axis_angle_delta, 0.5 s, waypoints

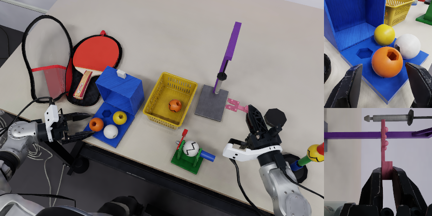R 415 -122 158, 80 60 0, 1 0 100, 12. L 259 258 32, 68 -70 -23, -71 -70 4, 52. Camera 74 -59 687, 43 21 -88, 44 -90 0

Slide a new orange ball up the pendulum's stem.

right position: 0.0 0.0 0.0; gripper: 0.0
left position: 0.8 -1.4 -0.5; rotation: -0.43 0.14 -0.89 1.1; gripper: 4.6
